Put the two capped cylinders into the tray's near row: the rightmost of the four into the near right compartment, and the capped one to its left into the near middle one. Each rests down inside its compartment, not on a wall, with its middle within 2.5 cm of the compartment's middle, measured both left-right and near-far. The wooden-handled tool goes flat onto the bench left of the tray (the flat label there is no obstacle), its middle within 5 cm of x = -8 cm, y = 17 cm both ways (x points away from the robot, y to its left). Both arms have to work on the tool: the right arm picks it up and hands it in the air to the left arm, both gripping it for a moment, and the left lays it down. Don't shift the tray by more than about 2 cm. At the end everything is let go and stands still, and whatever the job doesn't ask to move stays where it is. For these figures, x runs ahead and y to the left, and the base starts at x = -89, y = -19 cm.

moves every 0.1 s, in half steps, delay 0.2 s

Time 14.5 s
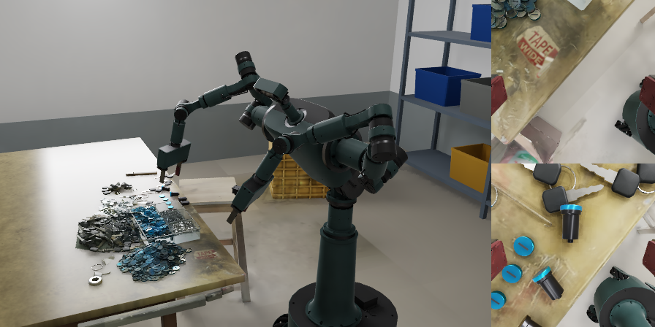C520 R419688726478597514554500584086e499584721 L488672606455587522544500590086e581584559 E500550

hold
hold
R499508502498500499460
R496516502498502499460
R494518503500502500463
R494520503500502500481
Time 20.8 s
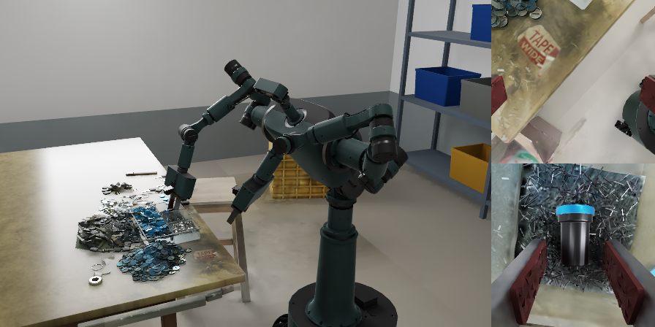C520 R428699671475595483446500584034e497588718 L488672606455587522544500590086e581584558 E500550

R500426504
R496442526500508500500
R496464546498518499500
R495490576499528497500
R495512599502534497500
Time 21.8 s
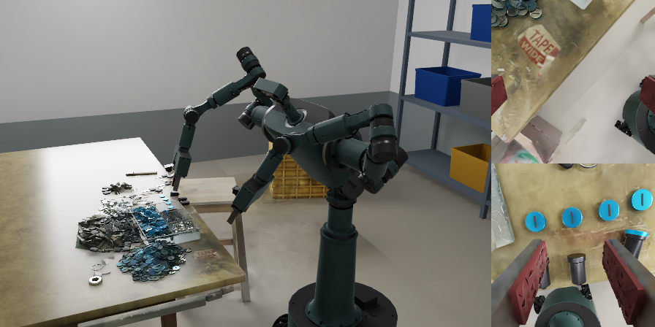C520 R427689704474596496483500599034e504578725 L488672606455587522544500590086e581584558 E500550

R500508539499514497500
R499502518500508500500
R500500504
hold
hold
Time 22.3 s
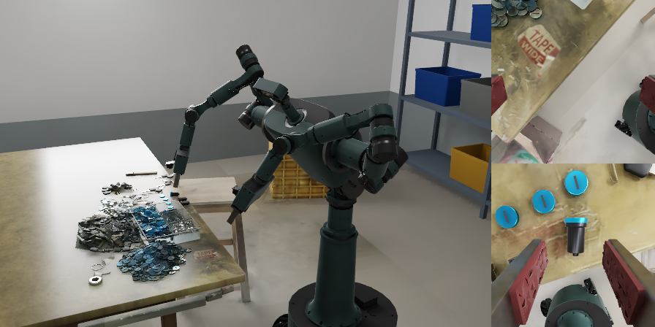C520 R426690714475597499496500600034e502577726 L488672606455587522544500590086e581584558 E500550

hold
R497514501
R493528500
R495542501
R496550500
R498540499
R502530501
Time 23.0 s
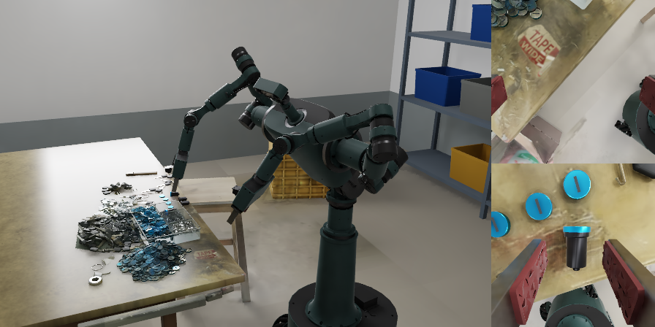C520 R424698714474597499496500600034e498579725 L488672606455587522544500590086e581584558 E500550

R502514501
hold
hold
hold
R500500500500500500466
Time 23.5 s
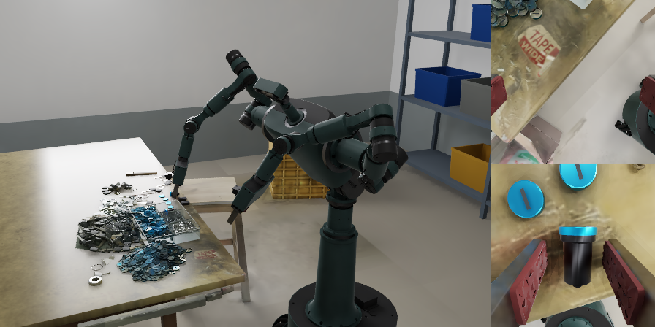C520 R425702714474597499496500600034e495580724 L488672606455587522544500590086e581584558 E500550

R500500500500500500466
R500500500500500500481
R500500500500500500481
R500500500500500500481
R498484499
R500466500
R499446502
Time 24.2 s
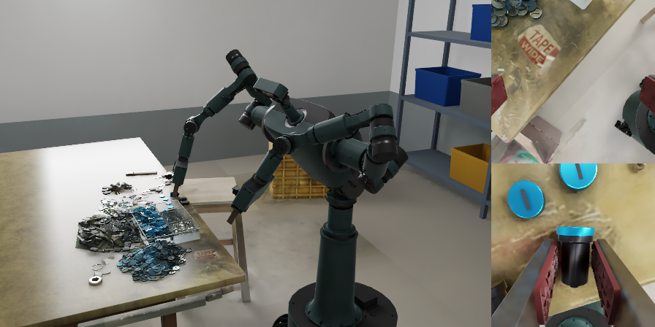C520 R425701714475597499496500600019e496580724 L488672606455587522544500590086e581584558 E500550

R497432501
R497442501
R500462500
R500482500
R498494499
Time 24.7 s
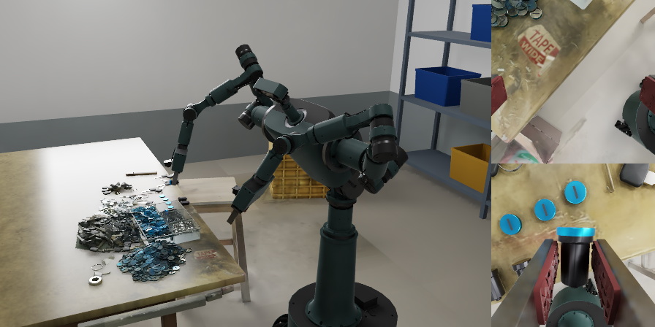C520 R425687714475597498496501600019e502577727 L488672606455587522544500590086e581584558 E500550

hold
hold
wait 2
R504496481
R507494460
R511488425500496500490
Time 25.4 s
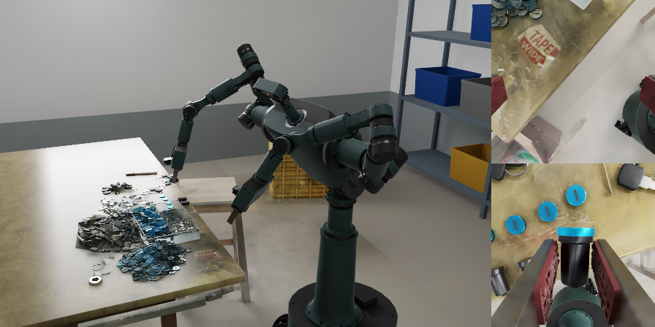C520 R425686713475597498496501600020e504577727 L488672606455587522544500590086e581584558 E500550

R516484398500492500490
R521488380501472503490
R523494370500452504490
R522498371498444503490
R522500371498438503490
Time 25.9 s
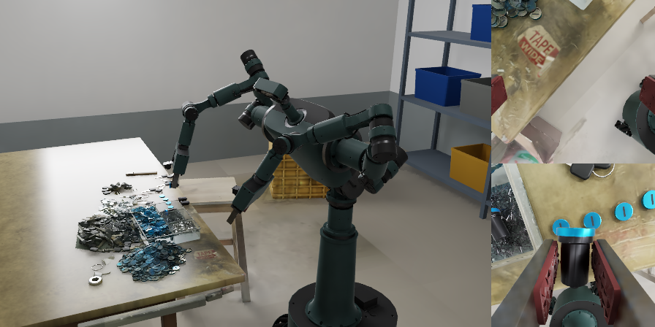C520 R429683685473596493477501597020e506583721 L488672606455587522544500590086e581584558 E500550

R521502373498438503490
R521502380498440503490
R517526412499456502490
R511548442497472501490
R507562472500486500490
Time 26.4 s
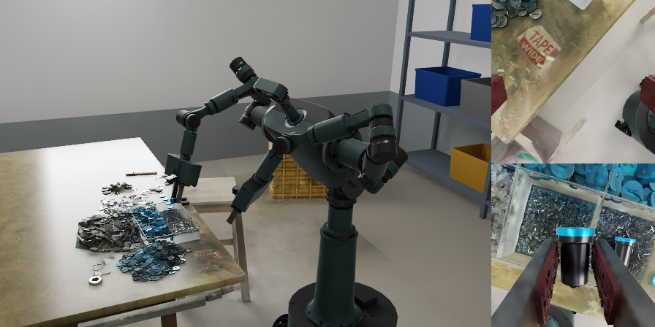C520 R434684653478595478430500571020e499588717 L488672606455587522544500590086e581584558 E500550

R501566494
R500550500
R502532501
R502516501500500500515
R500504500500500500515
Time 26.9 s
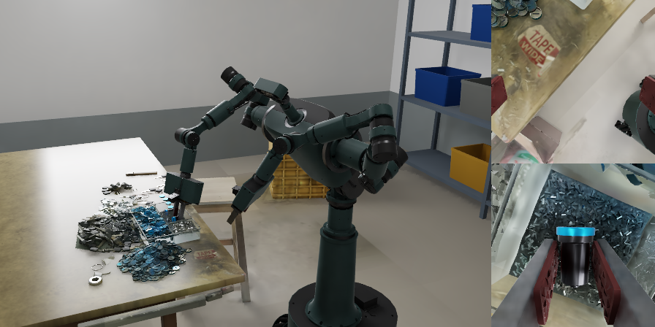C520 R435698650480595477426500567020e494594714 L488672606455587522544500590086e581584558 E500550

R499500497500500500509
R501500498
hold
hold
hold
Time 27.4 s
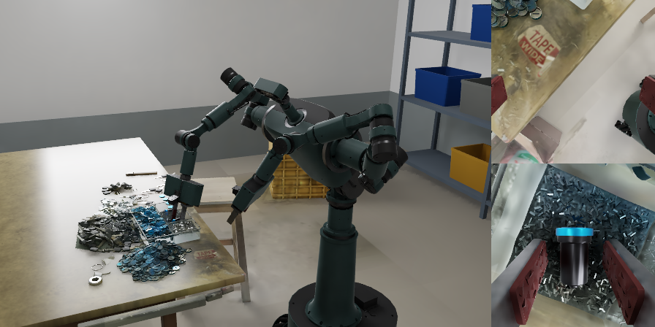C520 R435699650480595477426500567034e494594714 L488672606455587522544500590086e581584558 E500550

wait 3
R500480500
R500462500
R497438505
R495420509
R482442534500506500505
R470468559501510498505
R457488589500514496500
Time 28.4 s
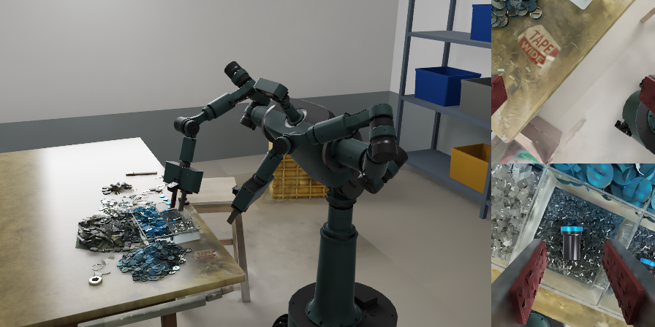C520 R434684653479595477426500568036e496588718 L488672606455587522544500590086e581584558 E500550

R447502606500518496500
R446504612502520497500
R444504615503520495500
R444504615503520495500
R442504619502520497500
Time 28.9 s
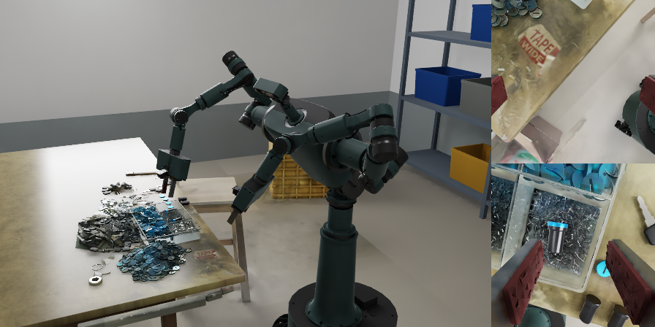C520 R421684680481596482438502578038e490580726 L488672606455587522544500590086e581584558 E500550

R442504614502520497500
R444506615503520495500
R444506618501518494500
R445506616500518496500
R442506619502520497500
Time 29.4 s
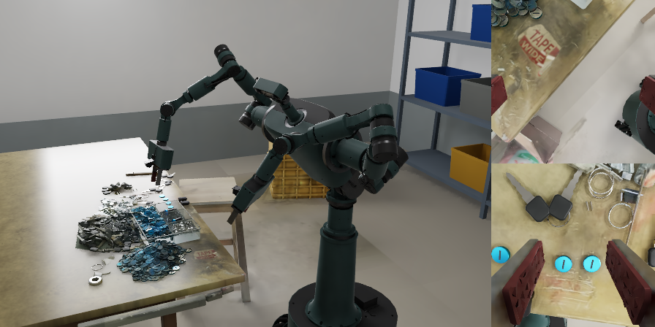C520 R405685711482598488453502588038e478575736 L488672606455587522544500590086e581584558 E500550

R444506615503520495500
R446506615503520495500
R445506616502518497500
R444508615502518497500
R444508615503520495500
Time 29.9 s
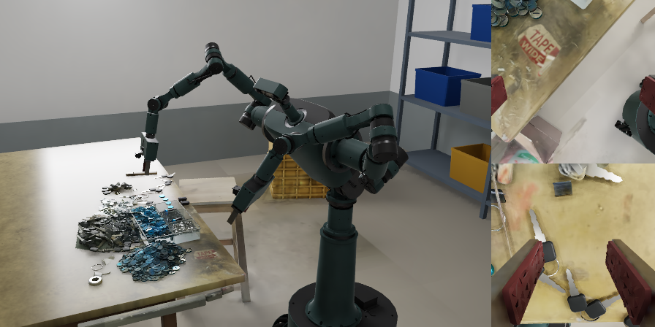C520 R389687743483598493469502595038e463576748 L488672606455587522544500590086e581584558 E500550

R452506602502518497500
R458506591502514497500
R470504566502510497500
R480504546501508498500
R491502520
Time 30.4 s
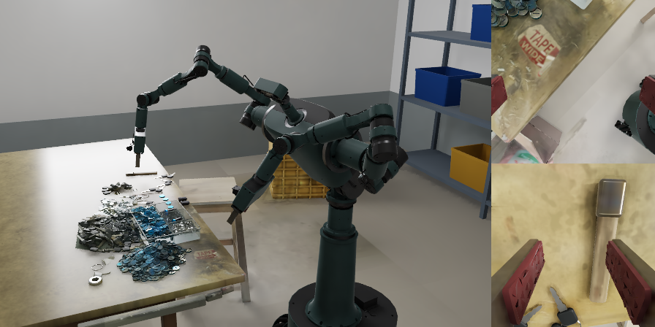C520 R377689769486599498484500599038e451580759 L488672606455587522544500590086e581584558 E500550

R500500504
hold
hold
R499516502501500494500
R500532504501500487500
R502550508501500482500
